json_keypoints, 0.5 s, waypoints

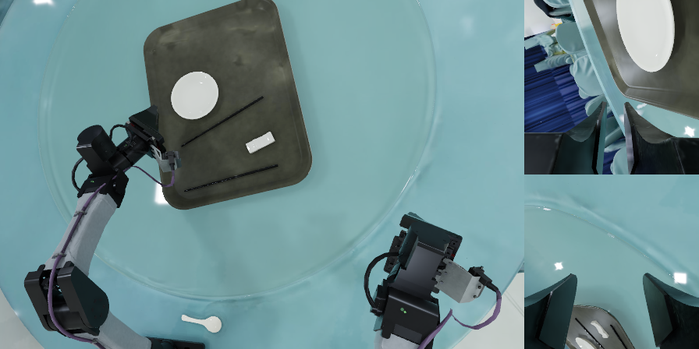R 325 -341 129, 41 -37 -83, -83 24 -51, 69. L 606 257 111, 77 -46 -44, -34 29 -90, 18. Camera 304 -209 909, 17 22 -96, 4 -98 -21
{"right": {"points": [276.2, -296.3, 229.0, 362.3, -351.1, 151.7, 288.5, -330.1, 106.1]}, "left": {"points": [513.8, 312.0, 163.4, 599.8, 262.1, 93.7, 612.5, 251.1, 127.5]}}

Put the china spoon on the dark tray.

{"right": {"points": [269.4, -304.0, 217.0, 353.6, -357.0, 136.4, 277.9, -337.2, 93.6]}, "left": {"points": [507.9, 315.1, 140.1, 585.1, 261.7, 63.0, 601.0, 251.0, 95.5]}}
